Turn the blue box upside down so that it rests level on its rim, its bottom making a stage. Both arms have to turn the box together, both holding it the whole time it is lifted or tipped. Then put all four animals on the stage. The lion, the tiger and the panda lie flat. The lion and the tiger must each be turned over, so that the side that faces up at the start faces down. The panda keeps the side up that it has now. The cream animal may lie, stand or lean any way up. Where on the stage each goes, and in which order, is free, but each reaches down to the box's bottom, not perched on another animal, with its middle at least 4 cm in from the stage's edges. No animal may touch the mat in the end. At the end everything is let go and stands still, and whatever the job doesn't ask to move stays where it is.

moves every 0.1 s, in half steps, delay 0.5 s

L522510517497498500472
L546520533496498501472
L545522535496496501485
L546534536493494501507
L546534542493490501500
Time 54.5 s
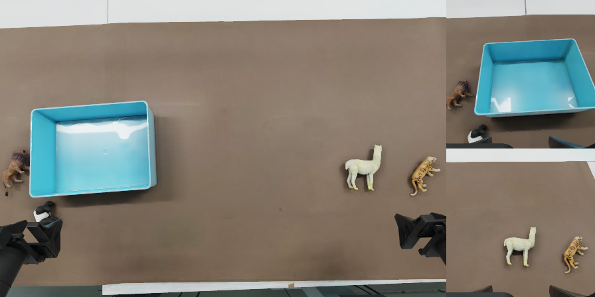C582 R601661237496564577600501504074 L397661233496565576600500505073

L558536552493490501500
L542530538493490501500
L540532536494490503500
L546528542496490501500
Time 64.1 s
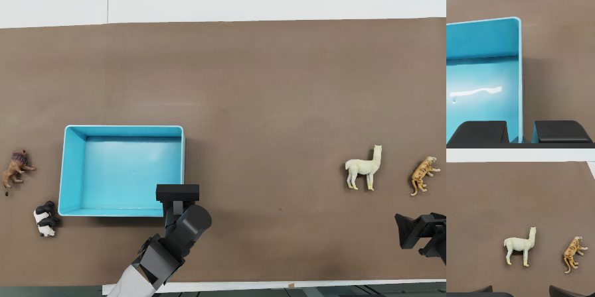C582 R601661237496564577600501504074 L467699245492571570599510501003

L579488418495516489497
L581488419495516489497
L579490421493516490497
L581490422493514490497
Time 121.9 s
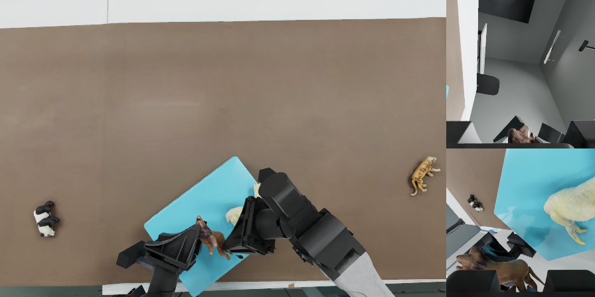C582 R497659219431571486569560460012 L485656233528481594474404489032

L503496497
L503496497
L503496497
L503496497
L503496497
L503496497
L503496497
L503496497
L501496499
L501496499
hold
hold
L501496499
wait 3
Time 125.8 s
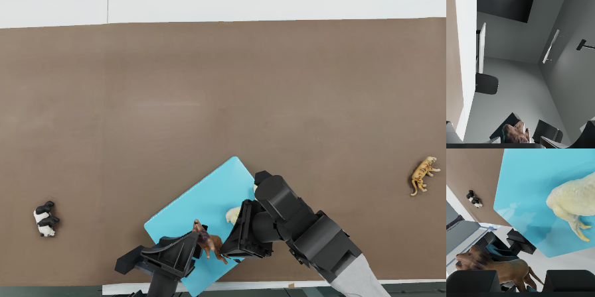C582 R496659217430570484569560460012 L484654230528480594473404488052

hold
hold
hold
hold
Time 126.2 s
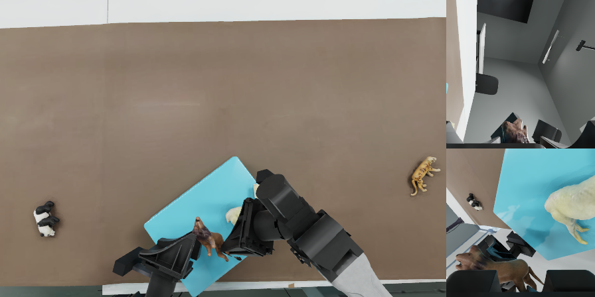C582 R497660218431571486570560460012 L483655229528480594473404488052

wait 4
L496506479
L491510459
L483516439
L473518432
R499496499 L472522460497492503500
R492504489511494495490 L469530482494490506500
R488512481524488488490 L469532491496490507500
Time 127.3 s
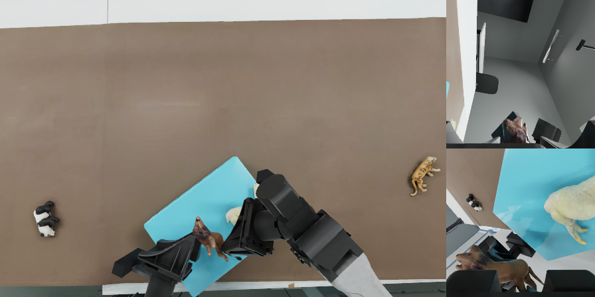C582 R497660218431571486570560460012 L483655227529480594473404488052

R482526476536484482490 L456532489495490515500
R477540467540478478490 L449536493497488525500
R475550463541478477490 L436538500496486540500
R478550468544478477490 L429544510498484549500
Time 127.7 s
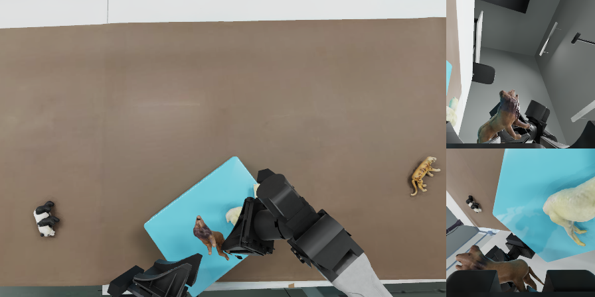C582 R497660219432572487570559460012 L481655215534478591469406488052

R483552474544480474490 L423540516499482554500
R491554473544480471490 L425538520500482555500
R493550476546480473490 L428540520499484557500
R496548479544480471490 L428542520498486558500
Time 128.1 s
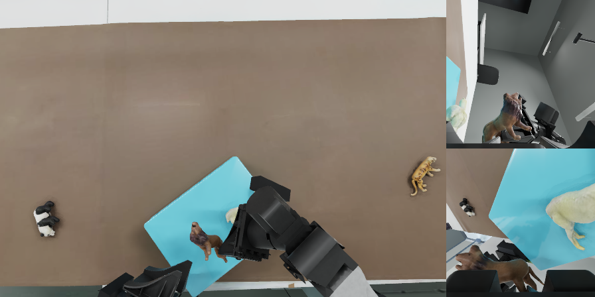C582 R495662216439579495577558474012 L475658210535481592475404490052

R500540480546480473490 L426540518498486558500
R502534484547480474490 L428540517496486557500
R505534485546480473490 L428542517493486556522
R507524487547480474490 L428542517491486556522
